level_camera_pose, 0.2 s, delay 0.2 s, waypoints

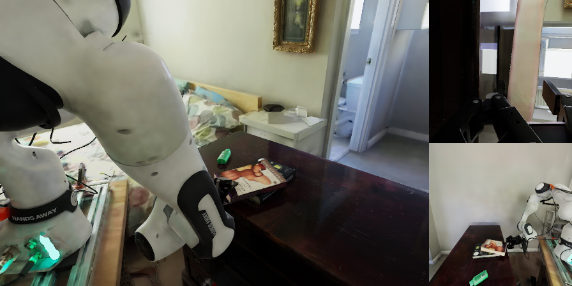R 32 477 639, 58 21 79, 12 -98 17, 47. Camera 520, -2 43 90, 100 6 0
R508619410558521579512402517047

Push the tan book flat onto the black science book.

R502619401558520579512402517047
